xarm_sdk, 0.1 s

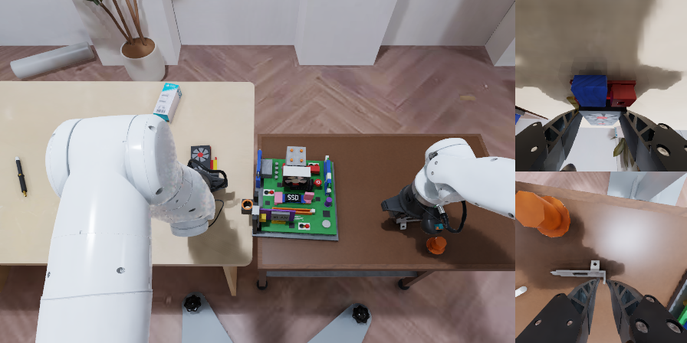R 449 -261 38, 8 2 -100, -18 98 0, 18. L 546 244 16, 70 10 -71, -14 99 0, 53. Camera 85 64 814, 51 3 -86, 5 -100 0
right.set_servo_cartesian([448.7, -260.9, 38.3, 179.9, 4.8, -169.6])
right.set_gripper_position(182)
left.set_servo_cartesian([545.9, 244.3, 15.5, 179.9, 45.0, -172.2])
left.set_gripper_position(530)

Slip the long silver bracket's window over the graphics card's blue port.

right.set_servo_cartesian([446.9, -262.3, 30.3, 179.9, 4.3, -169.8])
right.set_gripper_position(192)
left.set_servo_cartesian([546.0, 244.2, 15.5, 180.0, 45.0, -172.1])
left.set_gripper_position(123)
